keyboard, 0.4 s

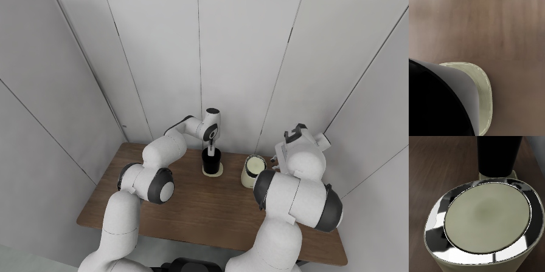R 372 839 575, -64 77 5, 8 1 100, 31. L 38 869 713, 1 100 -7, 12 7 99, 2. Camera 1019, -1 73 69, 100 1 0

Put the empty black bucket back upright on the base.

R> x1 L> d1 f5 s1 x2
